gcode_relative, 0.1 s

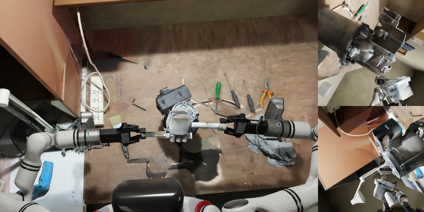R 283 -255 317, 17 99 0, -50 8 -86, 27. L 280 15 296, 1 -99 -10, 50 -8 86, 21. Camera 63 -39 1130, 35 -1 -94, -8 -100 -2

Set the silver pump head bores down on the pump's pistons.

T1 G91 G1 X6.7 Y-1.8 Z1.2 A-0.6 B4.0 C-1.0 S0.0
T2 G91 G1 X4.8 Y-1.9 Z2.9 A0.7 B4.0 C0.8 S0.0
